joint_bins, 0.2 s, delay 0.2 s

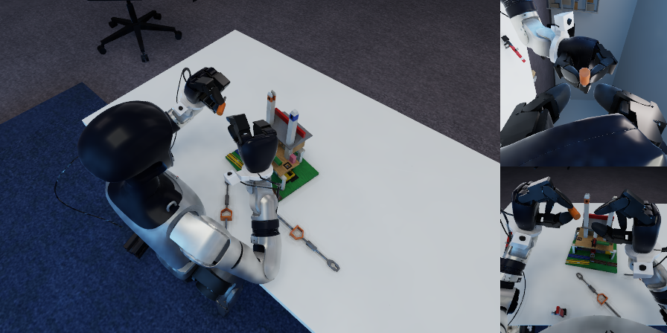R joints -21 -29 22 -30 -28 -15 -33, 232 0 286, 26 96 6, -9 -3 100, 25, tips -13 67 129, -13 100 126, -49 43 59. L joints -34 32 -11 6 2 -55 14, 253 55 291, 0 -100 -3, -11 -3 99, 12, tips 5 72 124, 7 91 130, 46 40 57. Camera -106 -358 794, 43 39 -81, 67 -74 0

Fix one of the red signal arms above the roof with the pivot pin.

128 128 129 128 128 128 128 82 128 128 128 128 128 128 128 128 128 128 128 128 129 128 127 128 0 128 128 128 128 128 128 128 128 128
